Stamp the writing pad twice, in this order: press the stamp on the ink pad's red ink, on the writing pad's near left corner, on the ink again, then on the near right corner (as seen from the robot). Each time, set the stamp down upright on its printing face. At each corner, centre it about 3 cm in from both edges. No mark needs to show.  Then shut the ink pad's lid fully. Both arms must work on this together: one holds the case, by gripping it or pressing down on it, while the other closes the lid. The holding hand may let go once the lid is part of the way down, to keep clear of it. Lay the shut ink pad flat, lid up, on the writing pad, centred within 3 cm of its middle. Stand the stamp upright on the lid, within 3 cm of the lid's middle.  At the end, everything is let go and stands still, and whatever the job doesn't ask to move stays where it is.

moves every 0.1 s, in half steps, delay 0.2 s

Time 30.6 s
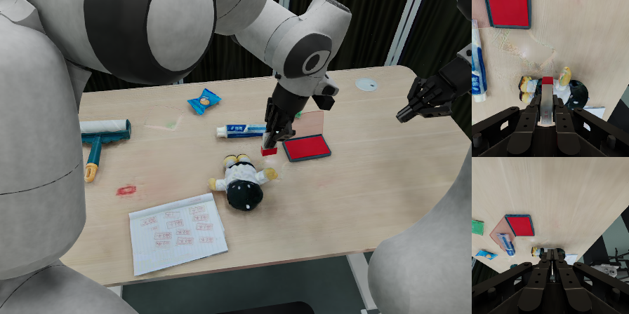C548 R597640407431570485521499402001e582530336 L517651397470595491523498403014e470531322

L409484417
L402486409
L412486419
L409486417
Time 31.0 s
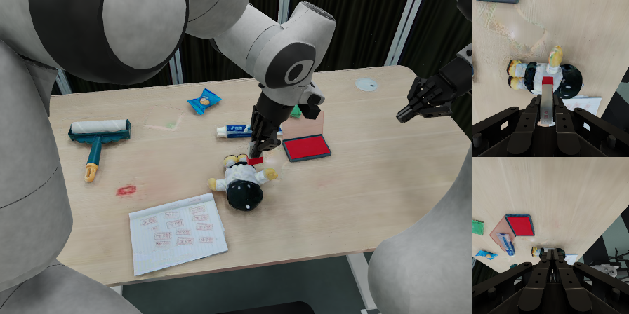C548 R597640407431570485521499402001e582530336 L508650389470595490524498403014e465526315

L405486414504500499490
L400488409
L412490419
L411490417
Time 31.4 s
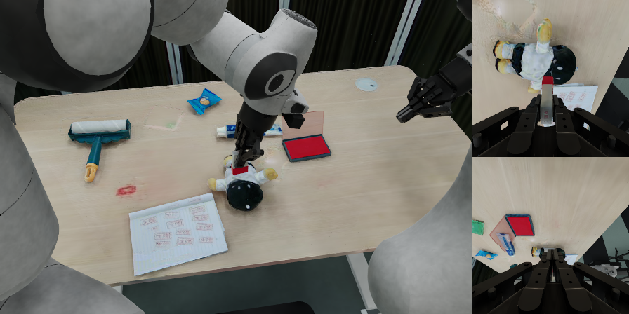C548 R597640407431570485521499402001e582530336 L499650381470595490525498403014e461522308

L407490414506500499490
L400492409
L412492419
L411492417
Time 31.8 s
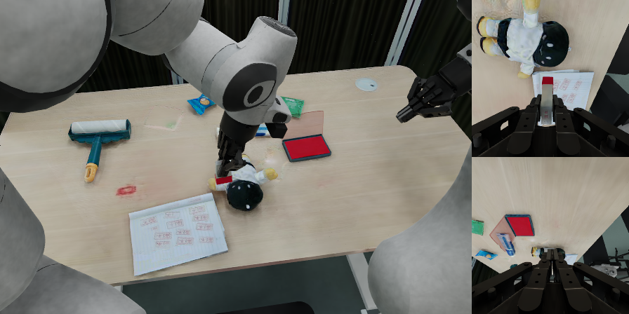C548 R597640407431570485521499402001e582530336 L490650374470595490525498403014e457518299

L409492415506500499490
L402496408
L414496419
L411498417506498499490
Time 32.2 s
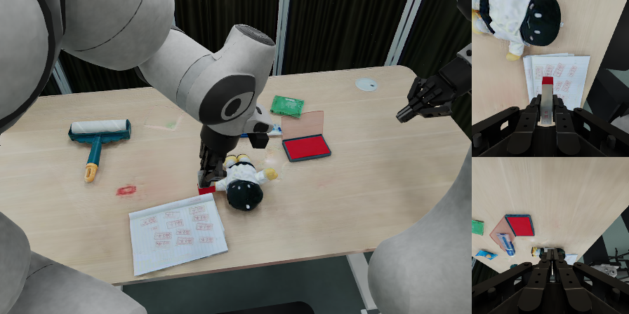C548 R597640407431570485521499402001e582530336 L480649366470595490525498403014e452516290

L409498415
L402500408
L414500419
L413504417506500499490
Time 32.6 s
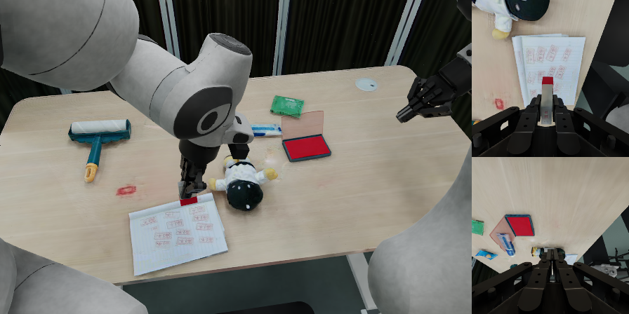C548 R597640407431570485521499402001e582530336 L471649359470595489527497404014e448516281

L411508415506500499490
L411512417506500499490
L409526417506500501490
L419530426506500503490
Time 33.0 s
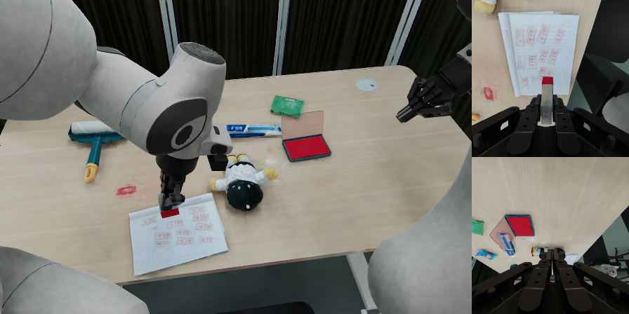C548 R597640407431570485521499402001e582530336 L462649351471595488527497404014e444516270

L432530440508502503490
L446528450510504503490e323538483
L464546457510502501490e282548528
L483566451508502499490e272558557
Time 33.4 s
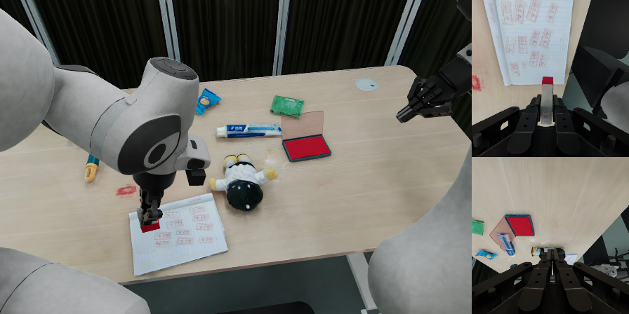C548 R597640407431570485521499402001e582530336 L452651345471595488528496404014e438518264

L499586447506502499490e336540576
L509598447e405522588
L515588448e452510572
L521578454
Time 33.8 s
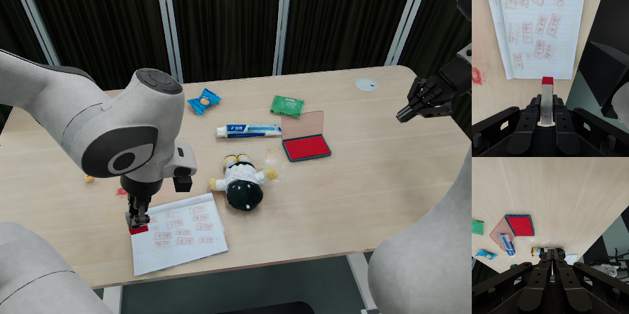C548 R597640407431570485521499402001e582530336 L446656345470595490529499404014e420520271

L515564464
L510558471
L508556469
L509550467
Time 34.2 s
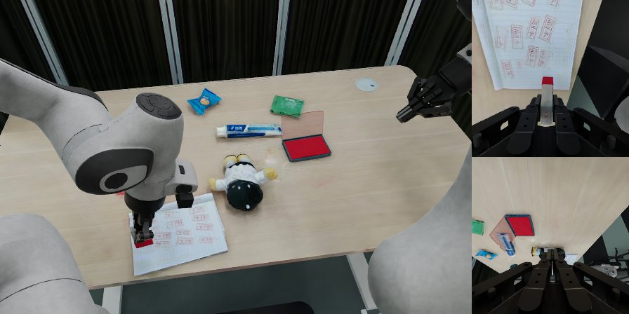C548 R597640407431570485521499402001e582530336 L448665343473596491529499404014e416521281

L508546469
L510534471
L510530471
L512526473
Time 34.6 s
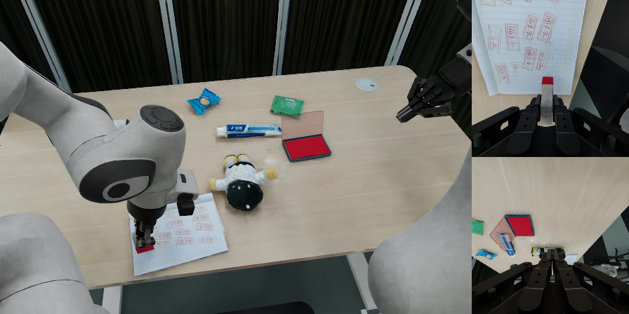C548 R597640407431570485521499402001e582530336 L447670342472595490529499404014e424519287

L514526474
L514526472
L512524471e517500521
L512524469e515500520
